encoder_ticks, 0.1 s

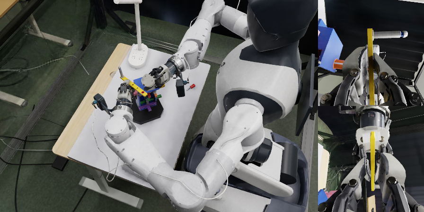R joints -7 -59 -1 -120 -86 2 27, 385 159 380, 45 89 -1, 17 -7 98, 18. L joints 24 -20 -16 -98 -85 3 -46, 466 151 366, 31 -95 -11, 17 -6 98, 7. Camera 110 743 1244, 19 -51 -84, -94 -35 0
1964,1382,2032,678,1067,2069,2357,18,2317,1817,1867,932,1084,2078,1529,7

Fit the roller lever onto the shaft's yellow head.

1964,1401,2032,658,1066,2069,2358,19,2317,1817,1867,932,1084,2078,1529,0
